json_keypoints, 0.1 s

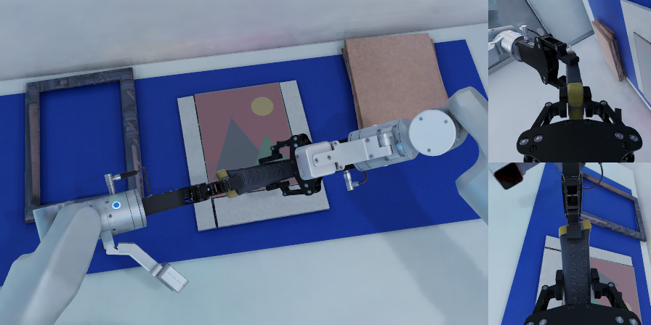R 517 -4 144, 11 82 -56, 88 18 44, 34. L 504 62 141, 23 -97 -7, 42 17 -89, 19. Camera 88 77 1013, 46 -4 -89, -8 -100 0
{"right": {"points": [503.8, -102.6, 211.1, 493.6, -9.1, 131.8, 541.4, 0.6, 155.7]}, "left": {"points": [476.4, 178.9, 150.0, 512.3, 65.7, 123.8, 496.0, 59.2, 158.6]}}

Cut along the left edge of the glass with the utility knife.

{"right": {"points": [503.7, -102.5, 211.2, 484.7, -10.8, 127.6, 549.9, 2.5, 160.0]}, "left": {"points": [476.4, 178.9, 149.9, 508.3, 64.1, 132.3, 500.0, 60.8, 150.2]}}
